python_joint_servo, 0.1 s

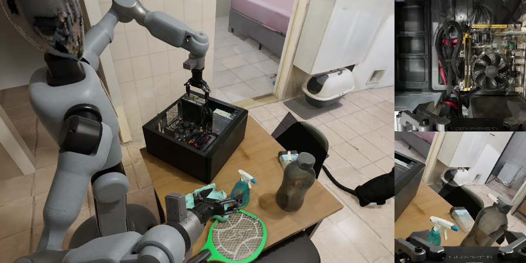R joints -106 54 99 117 27 -13 -72, 333 -443 360, 83 44 -35, 56 -73 40, 102. L joints 126 59 -77 -86 -25 -14 70, 515 170 257, 0 0 -100, -55 84 0, 102. Camera 73 -798 973, 31 68 -66, 91 -42 0
right.servo_j([-1.850, 0.936, 1.734, 2.046, 0.471, -0.225, -1.263])
right.gripper.move(0.102)
left.servo_j([2.195, 1.028, -1.342, -1.508, -0.432, -0.243, 1.219])
left.gripper.move(0.102)

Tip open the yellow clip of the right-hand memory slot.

right.servo_j([-1.862, 0.729, 1.719, 2.069, 0.424, -0.042, -1.266])
